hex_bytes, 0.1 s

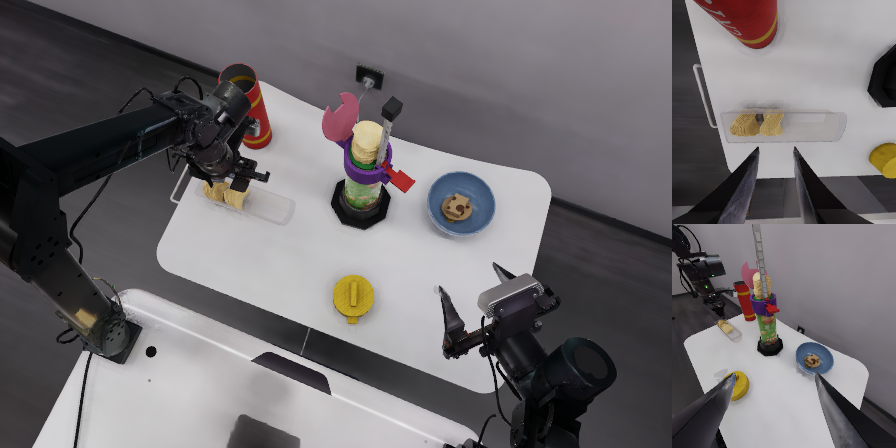R 196 670 122, -37 34 86, 92 0 39, 87. L -192 805 337, 6 100 3, 95 -4 -32, 37. Camera 912, 0 95 30, 100 0 0

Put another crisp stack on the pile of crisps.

80080080080080080000080D7EC82481E7EC82595A
